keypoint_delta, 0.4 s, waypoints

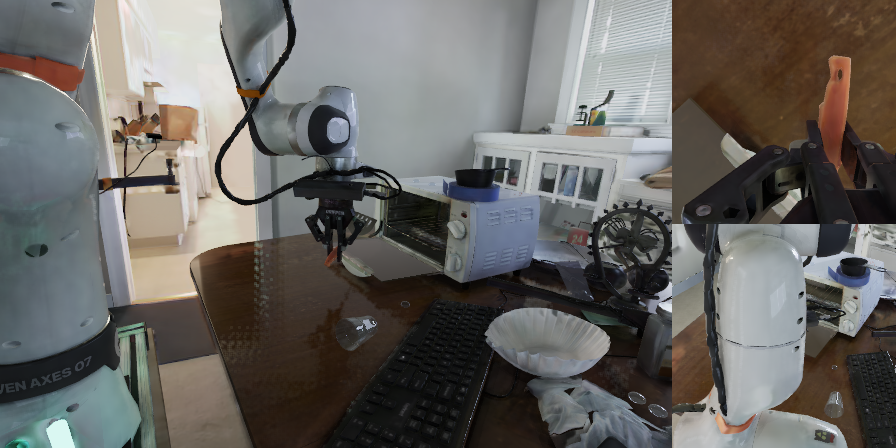R 1 278 739, 0 100 -1, -97 0 26, 18. Camera 354, 0 27 96, 100 -1 0

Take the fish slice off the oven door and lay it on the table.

R462506376482500513516500487
